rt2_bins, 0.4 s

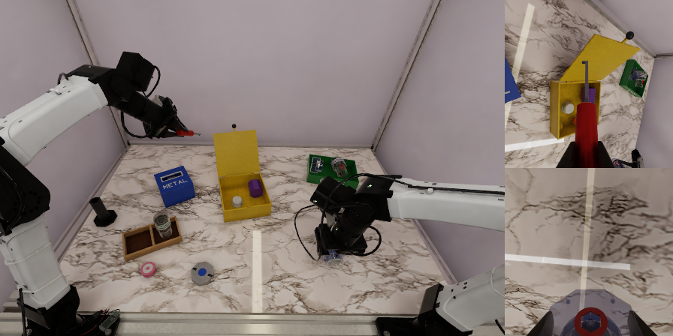R 171 -215 77, 11 6 -99, 8 -100 -5, 61. L 421 197 282, 43 -52 -74, 22 -73 65, 18. Camera -163 4 643, 76 -1 -65, 0 -100 2

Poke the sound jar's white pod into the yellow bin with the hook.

0 148 152 143 137 101 174 202 128 128 128 128 128 128 255
